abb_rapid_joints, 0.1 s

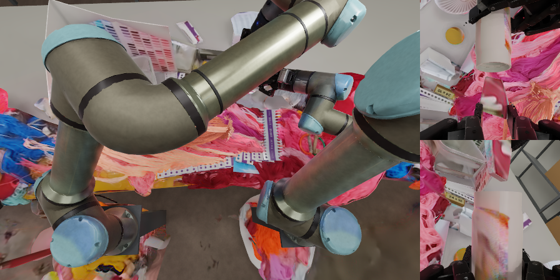R joints 64 -69 136 -179 -33 77, 562 -204 216, 56 66 -50, 79 -25 56, 51. L joints 36 -48 46 -68 -84 -162, 527 -121 319, -13 34 -93, -95 -30 2, 31. Camera 76 17 856, 32 -4 -95, -3 -100 3
T_ROB_R: MoveAbsJ [64.2,-69.5,135.8,-178.8,-33.2,76.9], vmax, fine, tool0;
T_ROB_R: g_MoveTo 51.4;
T_ROB_L: MoveAbsJ [36.3,-47.9,46.1,-67.8,-84.3,-161.6], vmax, fine, tool0;
T_ROB_L: g_MoveTo 31.1;

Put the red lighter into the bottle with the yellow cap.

T_ROB_R: MoveAbsJ [64.1,-69.5,135.7,-178.8,-33.1,76.9], vmax, fine, tool0;
T_ROB_R: g_MoveTo 10.9;
T_ROB_L: MoveAbsJ [36.2,-47.2,45.5,-67.8,-84.5,-161.7], vmax, fine, tool0;
T_ROB_L: g_MoveTo 0.0;
